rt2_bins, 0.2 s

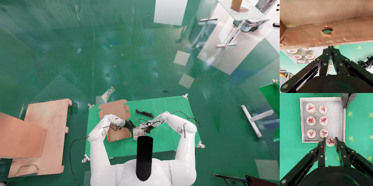R 367 -51 52, 0 37 -93, 100 1 0, 24. L 410 56 25, 1 -45 -89, 100 2 0, 2. Camera 55 0 1442, 48 -2 -88, -7 -100 -2

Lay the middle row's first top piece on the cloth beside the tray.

0 132 112 127 129 128 129 203 128 128 128 128 128 128 255
